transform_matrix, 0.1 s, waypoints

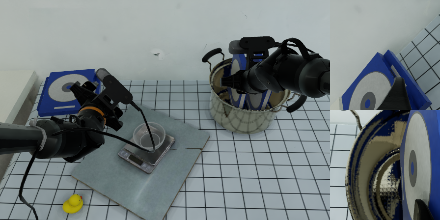R 504 -187 157, 66 0 -75, 1 -100 1, 15. L 479 171 146, 90 2 -43, -32 -66 -69, 60. Camera 4 0 620, 67 2 -75, 0 -100 -3
right matrix: 0.747 0.015 0.665 0.504 0.018 -1.000 0.003 -0.187 0.665 0.010 -0.747 0.157; gripper: 0.015
left matrix: 0.293 -0.316 0.902 0.479 -0.754 -0.656 0.015 0.171 0.587 -0.685 -0.431 0.146; gripper: 0.060

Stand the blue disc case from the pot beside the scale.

right matrix: 0.745 0.010 0.667 0.501 0.009 -1.000 0.004 -0.188 0.667 0.004 -0.745 0.229; gripper: 0.000
left matrix: 0.349 -0.272 0.897 0.467 -0.847 -0.500 0.178 0.198 0.400 -0.822 -0.405 0.133; gripper: 0.052
